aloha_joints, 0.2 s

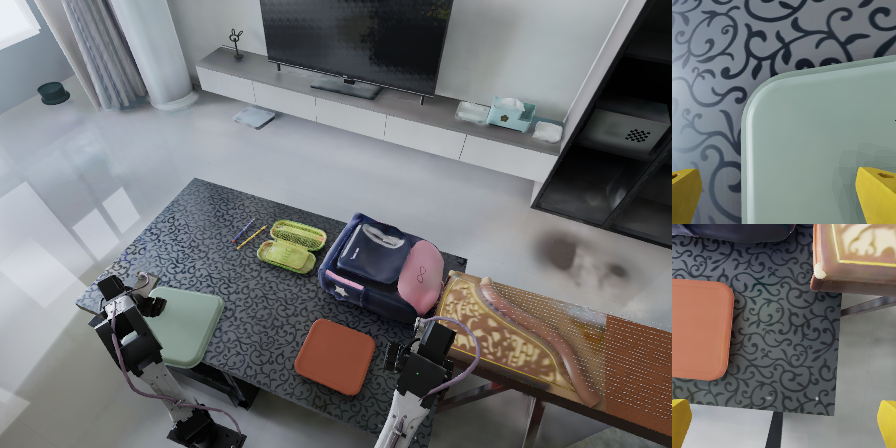R joints -12 77 98 -84 -7 -11, 275 -265 319, 47 3 -88, 3 -100 -2, 94. L joints 61 118 79 -18 23 53, 297 630 65, 58 25 -78, 10 -97 -24, 78. Camera -113 -198 1214, 62 22 -75, 33 -94 0
[1.057, 2.058, 1.378, -0.322, 0.396, 0.919, 0.83, -0.201, 1.345, 1.709, -1.465, -0.114, -0.196, 1.00]

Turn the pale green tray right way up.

[1.124, 1.916, 1.183, -0.189, 0.475, 1.033, 0.79, -0.201, 1.345, 1.709, -1.465, -0.114, -0.196, 1.00]
